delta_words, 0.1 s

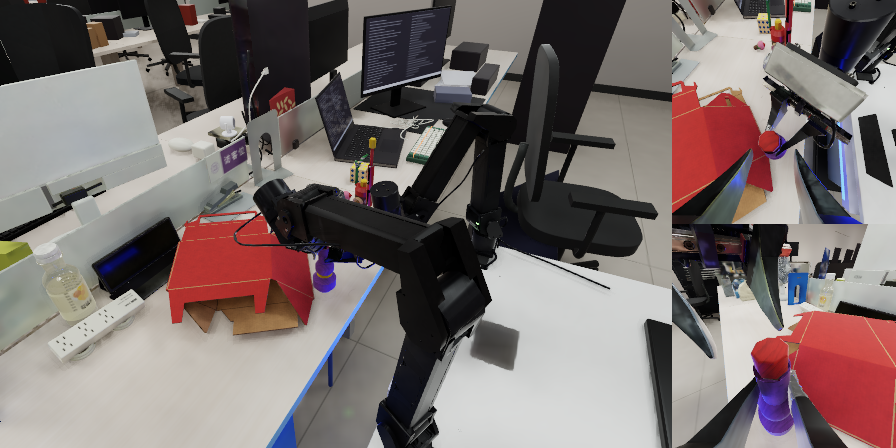R -21 557 646, -83 19 -52, -53 -1 85, 29. L -24 501 624, 23 68 70, 95 1 -32, 45. Camera 688, 0 59 81, 100 0 0

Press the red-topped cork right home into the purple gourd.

R right 18 up 5 away 14 cw 3 tipright 1 close 29 L left 3 up 13 near 4 tipleft 1 open 1
